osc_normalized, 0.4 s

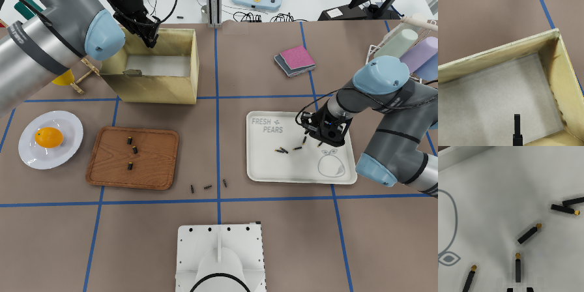R 422 -341 37, 0 0 -100, 46 89 0, 17. L 651 183 224, 4 -8 -100, -40 -91 5, 9. Camera 189 -7 648, 30 -1 -95, -3 -100 0

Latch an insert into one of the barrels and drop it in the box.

[0.000, 0.000, 0.000, 0.000, 0.000, 0.000, 0.60, 0.038, 0.064, 0.026, 0.030, 0.022, -0.024, 0.99]
